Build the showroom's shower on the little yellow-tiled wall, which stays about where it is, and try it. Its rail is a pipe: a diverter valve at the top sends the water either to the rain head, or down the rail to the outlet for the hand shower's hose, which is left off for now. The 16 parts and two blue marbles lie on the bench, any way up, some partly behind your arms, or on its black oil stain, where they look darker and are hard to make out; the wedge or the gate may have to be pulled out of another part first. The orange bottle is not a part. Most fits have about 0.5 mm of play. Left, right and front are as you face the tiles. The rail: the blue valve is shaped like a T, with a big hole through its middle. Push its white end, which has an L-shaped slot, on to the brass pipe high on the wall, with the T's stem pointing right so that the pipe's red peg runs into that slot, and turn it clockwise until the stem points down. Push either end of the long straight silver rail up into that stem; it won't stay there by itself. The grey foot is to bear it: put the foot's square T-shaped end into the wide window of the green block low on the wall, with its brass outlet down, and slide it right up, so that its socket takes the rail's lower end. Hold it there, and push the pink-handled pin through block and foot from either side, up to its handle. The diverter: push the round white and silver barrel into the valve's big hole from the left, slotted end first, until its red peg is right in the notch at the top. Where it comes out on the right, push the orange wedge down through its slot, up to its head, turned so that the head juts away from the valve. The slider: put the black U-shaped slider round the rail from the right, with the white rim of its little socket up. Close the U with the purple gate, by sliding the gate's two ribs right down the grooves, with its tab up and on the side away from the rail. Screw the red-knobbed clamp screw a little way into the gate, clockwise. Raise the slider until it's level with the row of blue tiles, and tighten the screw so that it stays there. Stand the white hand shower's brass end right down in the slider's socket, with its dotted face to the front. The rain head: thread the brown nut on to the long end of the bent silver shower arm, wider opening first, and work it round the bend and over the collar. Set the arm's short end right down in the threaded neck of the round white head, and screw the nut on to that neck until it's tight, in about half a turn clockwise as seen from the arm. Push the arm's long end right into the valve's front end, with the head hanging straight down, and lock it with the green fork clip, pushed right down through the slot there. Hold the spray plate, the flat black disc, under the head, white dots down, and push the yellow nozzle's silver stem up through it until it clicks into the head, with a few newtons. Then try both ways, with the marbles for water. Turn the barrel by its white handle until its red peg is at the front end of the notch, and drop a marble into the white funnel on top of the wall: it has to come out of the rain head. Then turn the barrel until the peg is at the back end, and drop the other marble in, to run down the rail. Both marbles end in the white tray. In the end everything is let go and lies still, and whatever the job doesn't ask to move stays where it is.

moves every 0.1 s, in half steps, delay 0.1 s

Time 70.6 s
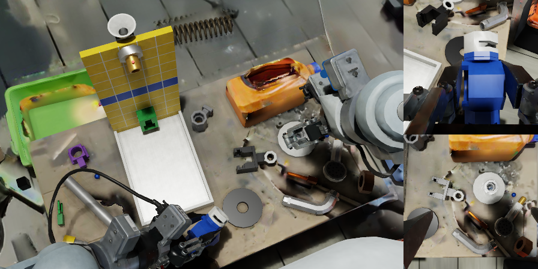C568 R548697335488594533591497542102e644624286 L505716296570559539561478423038e382630227

L470462555490482470490
L470462553490482470490e497512471
L467464551488482470490e498516471
L469462550489482468490
